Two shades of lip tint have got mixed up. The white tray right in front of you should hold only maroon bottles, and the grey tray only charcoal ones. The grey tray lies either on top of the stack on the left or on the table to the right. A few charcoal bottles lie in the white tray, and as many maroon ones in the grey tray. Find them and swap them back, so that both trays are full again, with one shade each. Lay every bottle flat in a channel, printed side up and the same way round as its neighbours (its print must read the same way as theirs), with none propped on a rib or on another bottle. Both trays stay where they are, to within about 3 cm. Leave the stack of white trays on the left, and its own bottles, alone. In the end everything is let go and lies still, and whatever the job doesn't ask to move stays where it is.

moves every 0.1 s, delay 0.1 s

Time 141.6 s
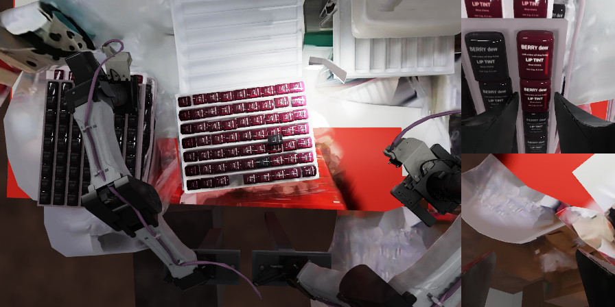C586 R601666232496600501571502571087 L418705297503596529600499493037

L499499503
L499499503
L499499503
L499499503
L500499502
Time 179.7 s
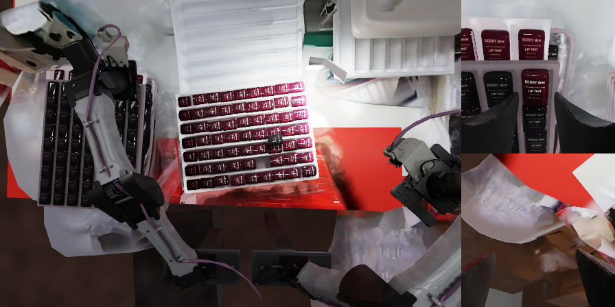C586 R601666232496600501571502571087 L419701307503592540600500492037

L498525496495500498500
L498527496495500498500
L498525497496500499500
L498519499497500499500
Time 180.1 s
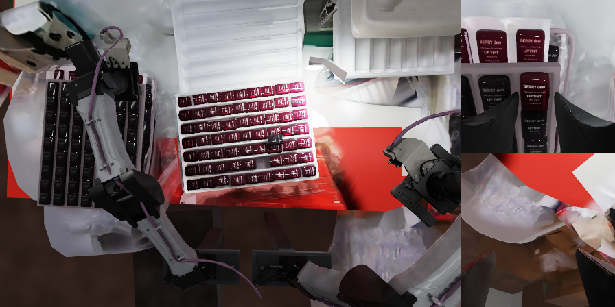C586 R601666232496600501571502571087 L419704307504592538600499492037

L497507500499500500500
L496498501501500501500
L496499501
L497499501
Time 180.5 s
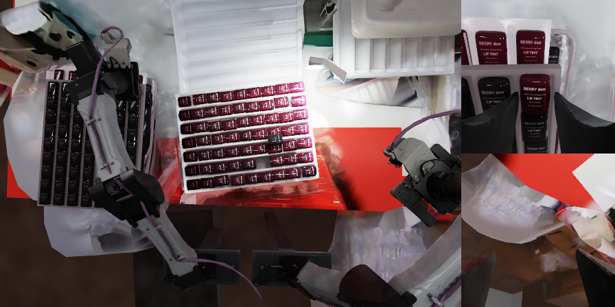C586 R601666232496600501571502571087 L419704307504592539600499492037

L497500500
L497500499
L497500499
L497500499
L497500499
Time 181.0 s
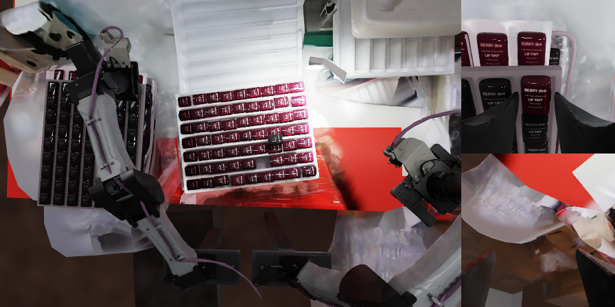C586 R601666232496600501571502571087 L419704308504592539600499492037

L498500499
L498500499
L498500499
L498500499
L498499499
L498499499
L498499499499500500495
L498500499499500500495
L498499500500500500490
L499499501500500500490
L500499501500500500490
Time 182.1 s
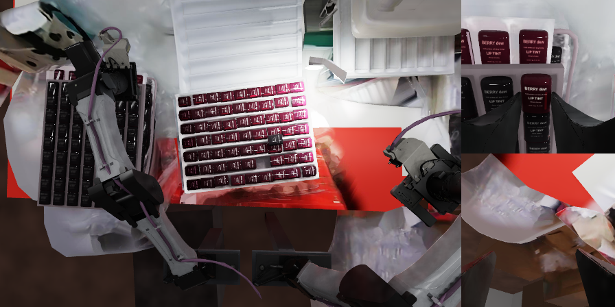C586 R601666232496600501571502571087 L419704307504592539600499492031

L500499502500500500495
L500499503501500501495
L499488505503500502495
L499478505505500502505
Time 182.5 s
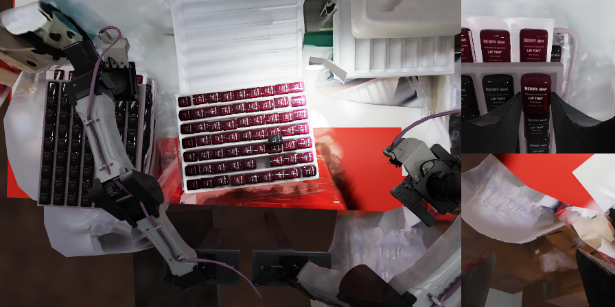C586 R601666232496600501571502571087 L419703307504592539600499492030

L499475503505500502500
L500472501504500502500
L500466501505500502500
L500460501506500503500
L499453503508500504500
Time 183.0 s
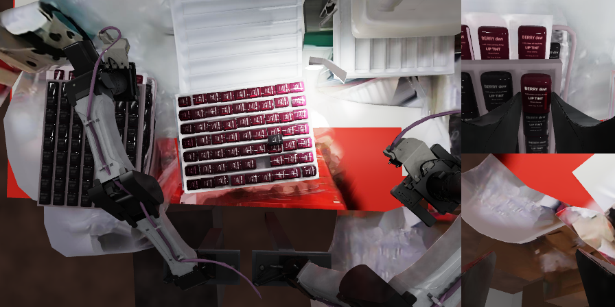C586 R601666232496600501571502571087 L419702306504592538600499492030

L499449503509500504500
L499447505510500504500
L498445507511500505500
L512455507508504505500
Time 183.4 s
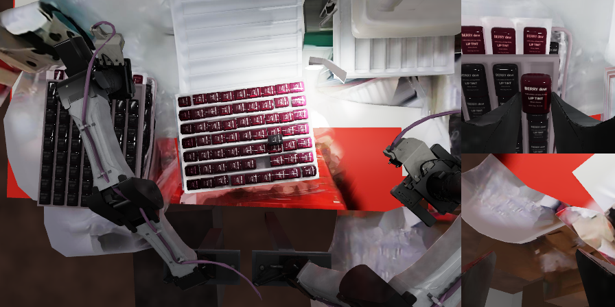C586 R601666232496600501571502571087 L419694307502590543600501492030

L527466505505508505500
L539477503502512505500
L552485502500515504500
L552492500499515503500
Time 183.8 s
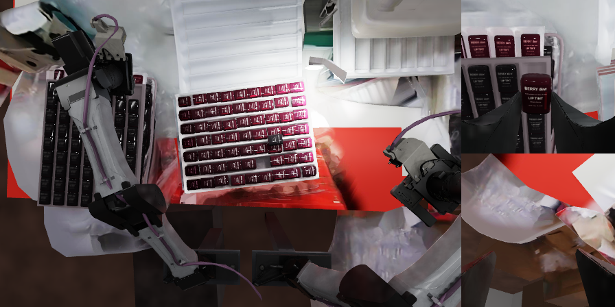C586 R601666232496600501571502571087 L424687309502589546599505486030

L549492496499515503500
L547489492500514504500
L548484491501515504500
L536483494502511503500
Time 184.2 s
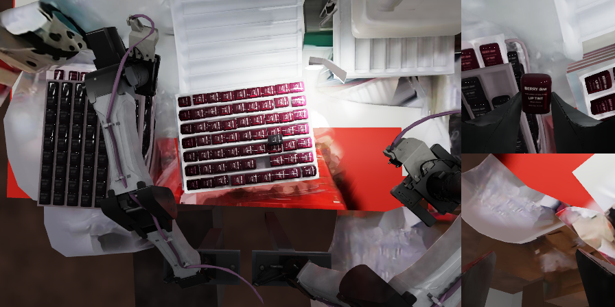C586 R601666232496600501571502571087 L439688308507591542595506471030

L535484492502512503500
L538488488500512503500
L544489485499514504500
L537489489500512503500
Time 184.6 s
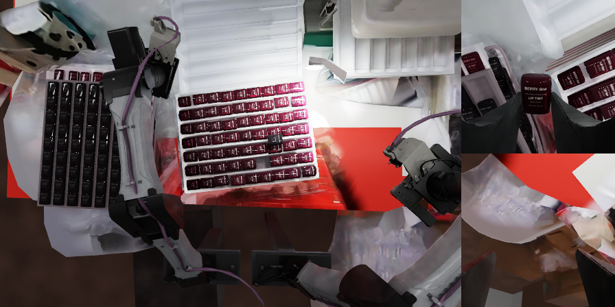C586 R601666232496600501571502571087 L450686307510591540591508460030

L537489486501512503500
L537490481500513503500
L541490479500515504500
L534489485501512503500
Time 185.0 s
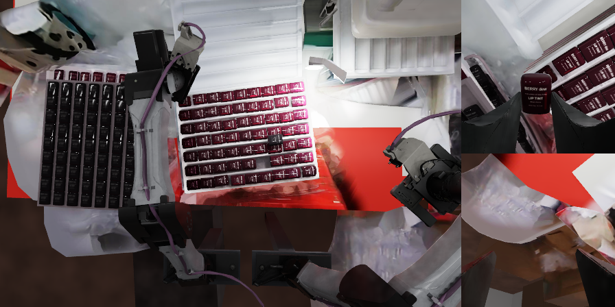C586 R601666232496600501571502571087 L461685303513592537585509448031

L535491483501513503500
L535493479501513503500
L539494475500515503500
L532492481501512503500
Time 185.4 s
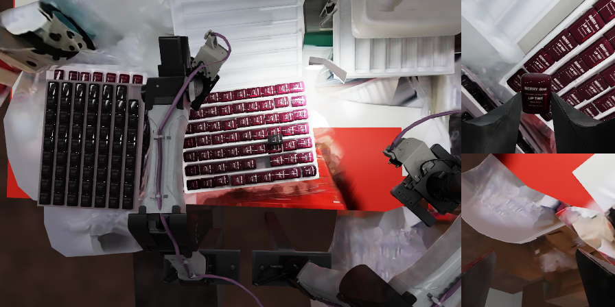C586 R601666232496600501571502571087 L472685299515593534577510437031

L531493480501513503500
L531495475500513503500
L536497470500515503500
L540497467500517503500
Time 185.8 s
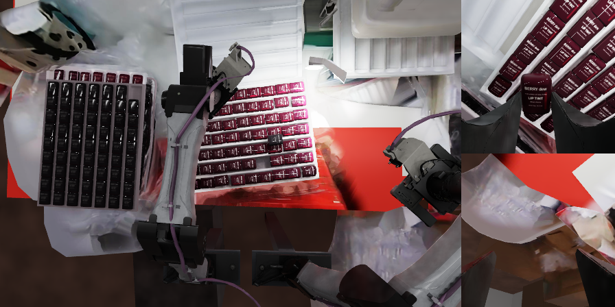C586 R601666232496600501571502571087 L482685293518594530568511427031

L539497466501518504500
L535498466501517504500
L532499465501517504500
L530501463500518504500
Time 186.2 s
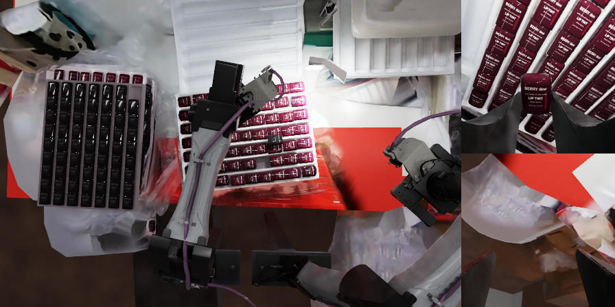C586 R601666232496600501571502571087 L494685284520595526553512416031

L527502463500517503500
L526504462500518503500
L525505460500518503500
L524506461500517504500
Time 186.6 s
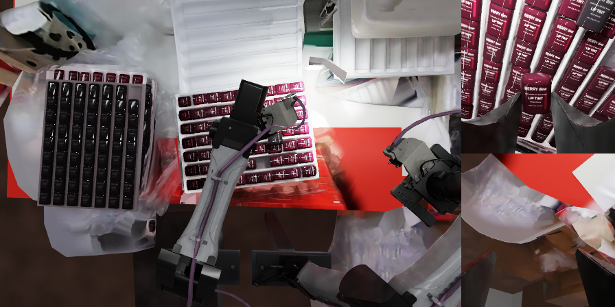C586 R601666232496600501571502571087 L503687274521596520537511408031

L522508460500517504500
L519510460500517504500
L516511461500516503500
L510507472500511502500
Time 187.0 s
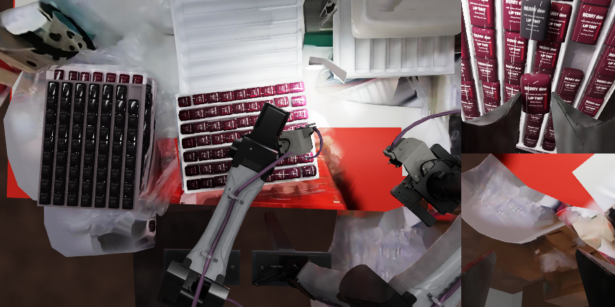C586 R601666232496600501571502571087 L511691262521597515519511402031

L507509479500508502500
L506512483499505502500
L506515482499505502500
L505515483498504502500
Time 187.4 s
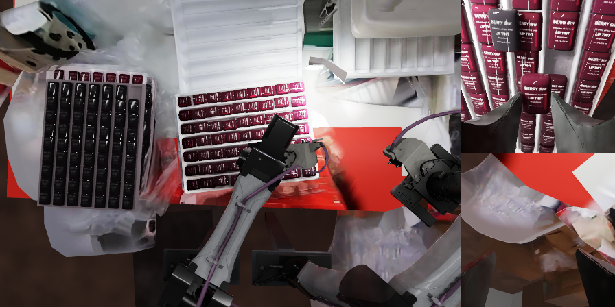C586 R601666232496600501571502571087 L514694258521597513512511401031

L503514484498504502500
L502511487498503502500
L502512488498502502500
L502513488498502502500
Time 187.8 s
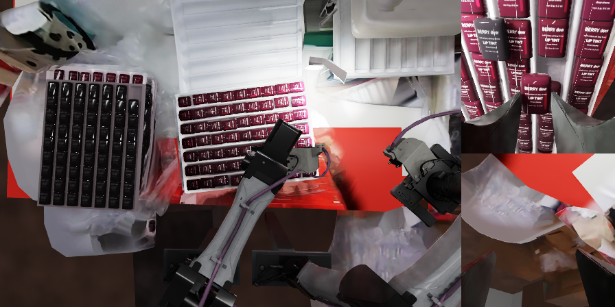C586 R601666232496600501571502571087 L516696256521597512509510401031

L502516487498502502500
L501518487497501502500
L500517487496501503500
L500515488496501503500
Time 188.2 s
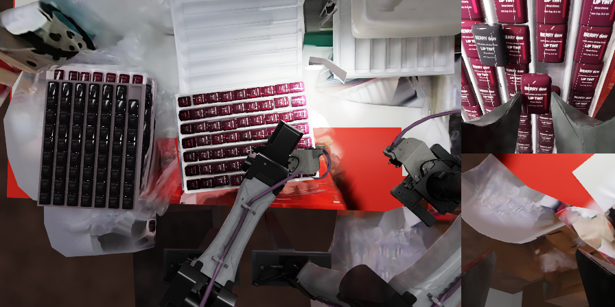C586 R601666232496600501571502571087 L516697256521597513508511401031

L500515488496501503500
L500513488497501502500
L499512488497501502500
L499512488497501502500
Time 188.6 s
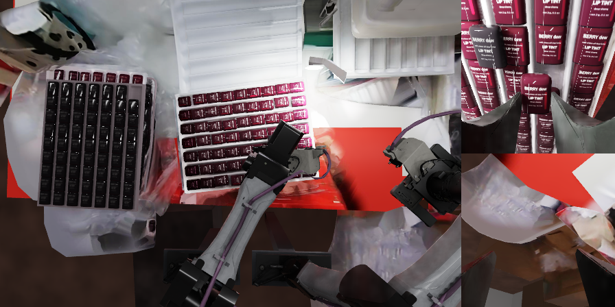C586 R601666232496600501571502571087 L517698255521597512508511401031

L499511488497501502500
L500509491498500502500
L500506495
L499503498
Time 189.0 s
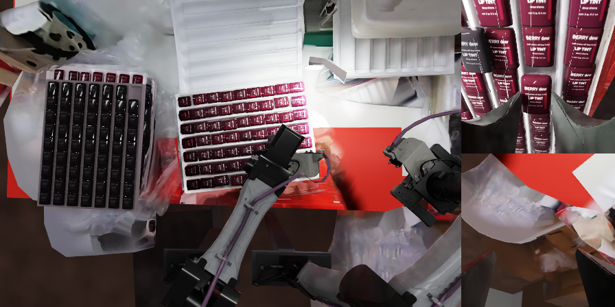C586 R601666232496600501571502571087 L517700253520598510507509401031

L499502499
hold
hold
hold
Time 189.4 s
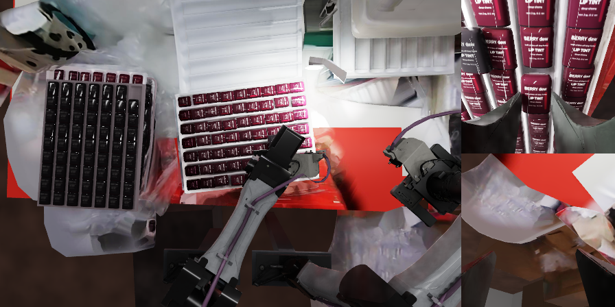C586 R601666232496600501571502571087 L516700253519598510507509401031

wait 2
L503501500
L506503500
L508503501501501499500
L508501502
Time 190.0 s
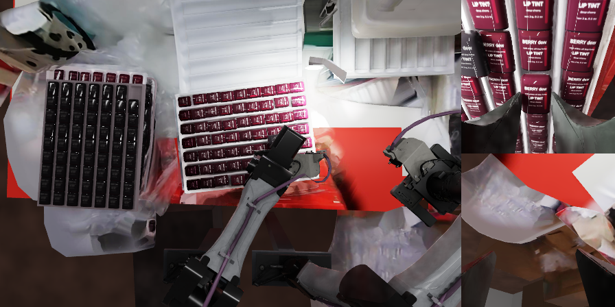C586 R601666232496600501571502571087 L517701252519598510507508401031

L505504501500500499500
L502508500498500500500
L500510500498500501500
L498509500497500501500
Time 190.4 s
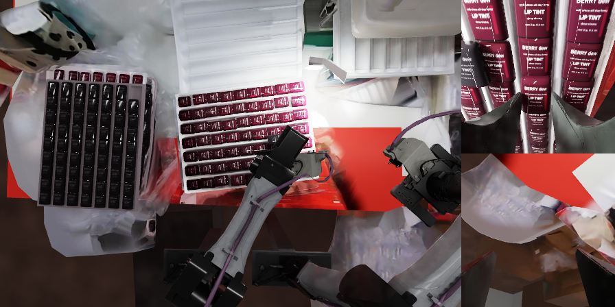C586 R601666232496600501571502571087 L519703253519598509507508401031

L499503501499500500500
L500499502500500499500
L499499502500500499514
L499499502500500499507
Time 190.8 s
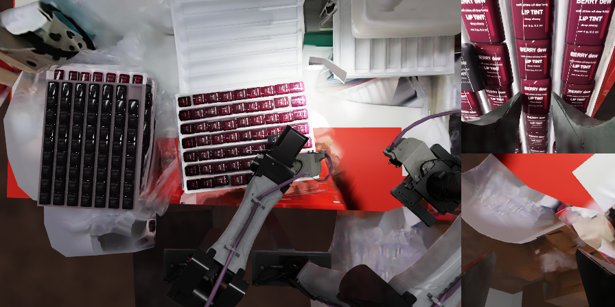C586 R601666232496600501571502571087 L518704253518598509507508401032

hold
L500500498
L500500498
L500500498
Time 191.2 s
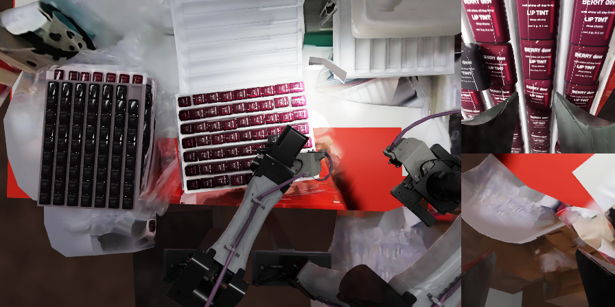C586 R601666232496600501571502571087 L519704253518598510507509401038

hold
L501492501501500498500
L502485503504500497500
L501482502504500497500
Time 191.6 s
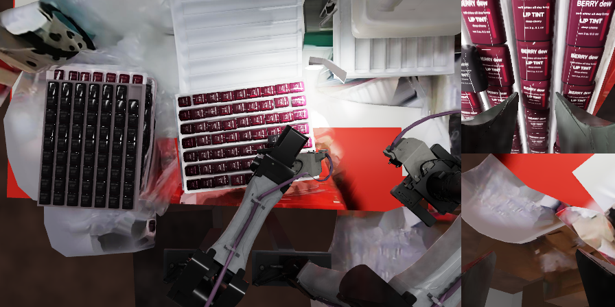C586 R601666232496600501571502571087 L519704253519598509507508401038

L500479501504500497500
L500474502506500496500
L501471504507500495500
L503468507508500495500
